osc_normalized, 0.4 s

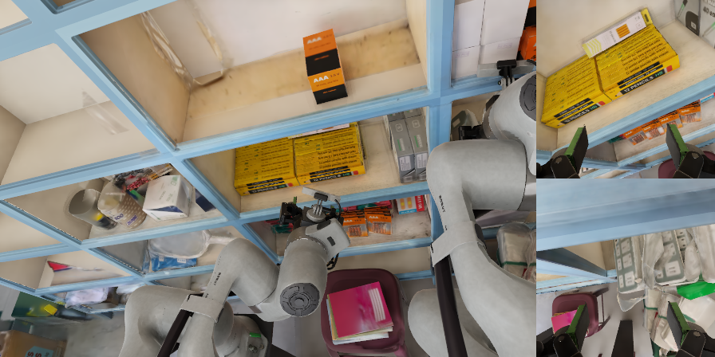R 346 -361 284, 48 1 -88, -3 -100 -3, 87. L 292 30 158, 84 9 -54, -15 -91 -39, 88. Camera -158 -197 1006, 51 34 -79, 10 -94 -33

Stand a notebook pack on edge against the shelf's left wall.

[0.000, 0.000, 0.000, 0.000, 0.000, 0.000, -1.00, -0.040, -0.175, -0.566, -0.102, 0.157, -0.028, -1.00]
